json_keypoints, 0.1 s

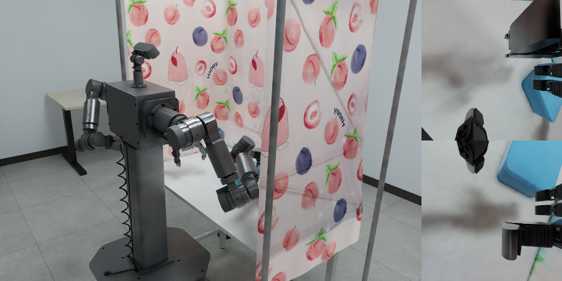R 469 -216 110, -9 17 -98, -98 14 12, 124, tips -60 -28 152, -102 -169 146, -77 -189 143, -6 -90 64. L 317 123 88, -6 -23 -97, 100 -2 -6, 122, tips -61 50 146, -91 187 128, -70 214 122, -11 105 33. Camera -674 -1444 874, 55 76 -34, 81 -59 0
{"right": {"points": [480.4, -235.9, 228.2, 539.6, -225.9, 101.9, 398.4, -206.0, 118.9], "thumb": [-60.4, -28.1, 151.8], "index": [-102.4, -169.0, 146.2], "middle": [-77.5, -188.6, 142.6], "ring": [-5.6, -90.0, 63.7]}, "left": {"points": [324.0, 151.2, 204.6, 387.7, 121.8, 84.1, 245.9, 124.8, 92.2], "thumb": [-61.4, 50.0, 145.9], "index": [-91.5, 186.8, 127.7], "middle": [-70.3, 213.5, 121.9], "ring": [-11.0, 104.8, 32.5]}}

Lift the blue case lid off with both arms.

{"right": {"points": [480.4, -235.9, 228.1, 539.8, -225.9, 101.8, 398.2, -206.0, 118.9], "thumb": [-60.3, -28.4, 151.8], "index": [-102.8, -169.5, 146.1], "middle": [-78.0, -189.3, 142.4], "ring": [-5.6, -90.1, 63.7]}, "left": {"points": [381.2, 143.4, 210.9, 439.8, 120.2, 86.0, 296.7, 119.9, 101.9], "thumb": [-61.1, 50.0, 145.8], "index": [-91.7, 187.1, 127.6], "middle": [-70.5, 213.9, 121.7], "ring": [-11.1, 104.8, 32.2]}}
